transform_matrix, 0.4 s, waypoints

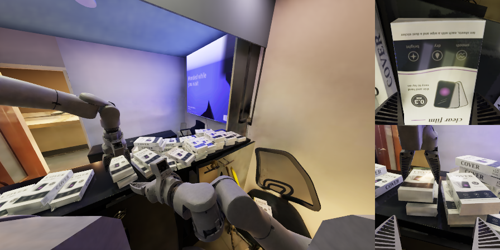R 140 216 114, 64 67 -37, 73 -69 0, 113. L 270 431 79, 18 19 -96, -70 71 1, 104. Base. Camera -237 24 481, 95 1 -31, 0 -100 -1
right matrix: 0.253 0.727 0.638 0.140 0.273 -0.686 0.674 0.216 0.928 0.004 -0.372 0.114; gripper: 0.113
left matrix: -0.689 -0.702 0.179 0.270 -0.674 0.712 0.195 0.431 -0.264 0.014 -0.964 0.079; gripper: 0.104
base: 0.000 0.000 0.000

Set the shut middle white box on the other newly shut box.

right matrix: 0.254 0.727 0.638 0.140 0.274 -0.686 0.674 0.216 0.928 0.004 -0.374 0.114; gripper: 0.114
left matrix: -0.688 -0.700 0.192 0.280 -0.676 0.714 0.184 0.403 -0.266 -0.003 -0.964 0.161; gripper: 0.101
